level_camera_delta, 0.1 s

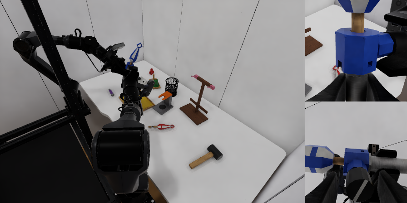R -97 364 595, -14 -8 99, -35 94 2, 39. L -117 392 638, 79 41 -45, -41 -20 -89, 18. Camera 696, 0 67 75, 100 0 0

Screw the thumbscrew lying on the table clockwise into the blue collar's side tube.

R500500500503503479501 L500500500500500500482
